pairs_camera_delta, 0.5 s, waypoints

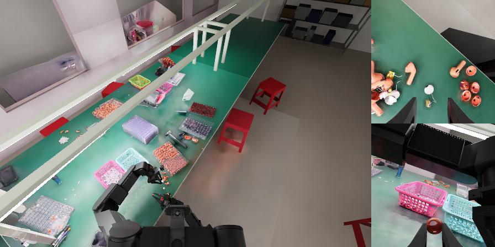R -198 456 1064, -90 -43 6, 43 -84 34, 13. L -173 399 1157, 60 66 45, 9 50 -86, 27. Camera 1215, 1 -66 -75

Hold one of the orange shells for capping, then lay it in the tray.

R: position x=-6 y=+4 z=-4 rotation rx=+0.0 ry=-0.4 rz=-0.1 grip=-4 | L: position x=+10 y=+2 z=+25 rotation rx=+16.7 ry=-1.5 rz=+27.9 grip=-1
